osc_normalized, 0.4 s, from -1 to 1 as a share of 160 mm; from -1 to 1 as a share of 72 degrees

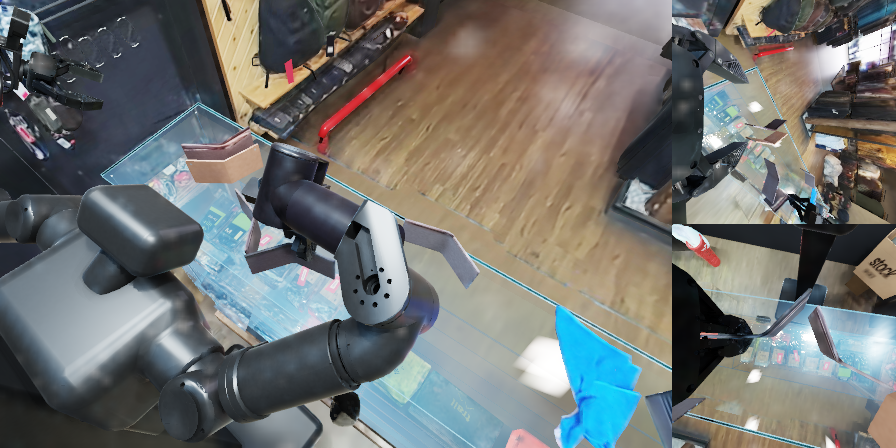R 323 -85 97, 0 0 -100, 96 27 0, 5. L 269 539 255, 68 -42 -60, -51 -86 2, 103. Camera 48 -411 890, 40 35 -84, 66 -75 0

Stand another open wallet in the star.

[0.087, 0.072, -0.103, 0.000, 0.000, 0.000, 1.00, 0.000, 0.000, 0.000, 0.000, 0.000, 0.000, -1.00]
